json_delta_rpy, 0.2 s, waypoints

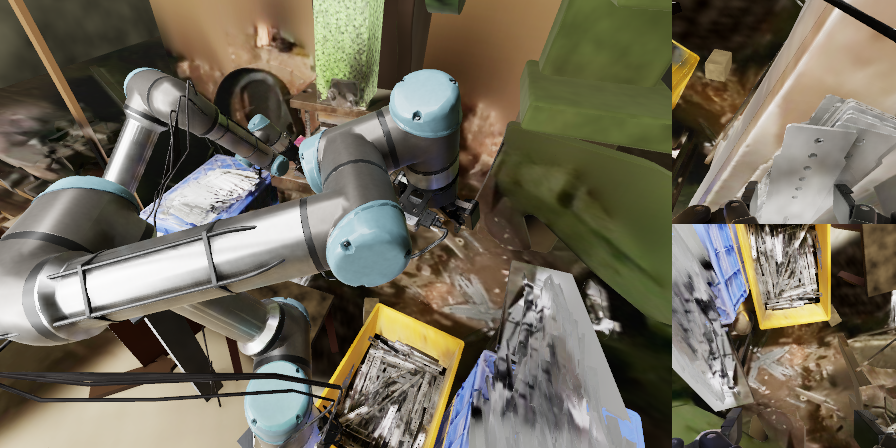R 378 -371 413, 48 0 -88, 0 100 0, 87. L 765 313 30, 49 -43 -76, 68 73 3, 63. Camera -107 -520 831, 57 46 -68, 63 -78 0

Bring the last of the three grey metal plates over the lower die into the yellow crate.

{"left": {"position": {"x": -1.7, "y": -2.2, "z": 1.3}, "rotation": {"roll": 0.0, "pitch": 0.0, "yaw": 0.2}, "grip": 0.73}}
